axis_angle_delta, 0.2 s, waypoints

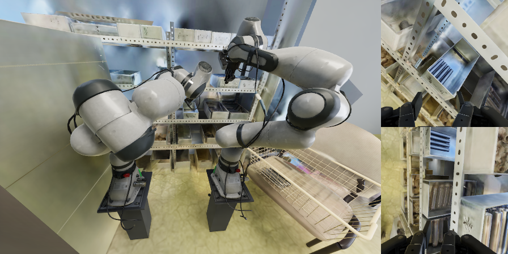R 357 -338 382, 54 -1 -84, 84 5 54, 23. L 350 -100 245, 74 7 -67, 52 -69 50, 56. Camera -525 4 516, 86 -10 -50, -9 -99 5

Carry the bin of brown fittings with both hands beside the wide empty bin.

right position: 0.5 0.4 1.8; rotation: -0.56 0.05 0.82 14.1; gripper: 2.2
left position: -0.9 1.4 1.5; rotation: 0.88 -0.09 -0.46 10.1; gripper: 5.6
